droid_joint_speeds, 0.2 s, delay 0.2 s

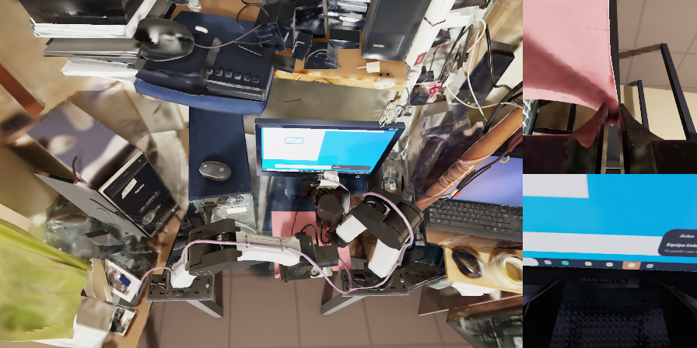R joints 42 102 18 80 45 2, 341 -165 100, 100 -6 -6, -6 -100 2, 86. L joints -85 116 81 -55 0 1, 29 -21 29, -1 2 -100, -100 -7 1, 9. Camera -169 40 1002, 51 0 -86, -2 -100 -1

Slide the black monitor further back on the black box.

[-0.02, 0.12, 0.06, 0.06, -0.02, 0.00, 0.01, 0.00, 0.00, 0.00, 0.00, 0.00, 0.00, 1.00]
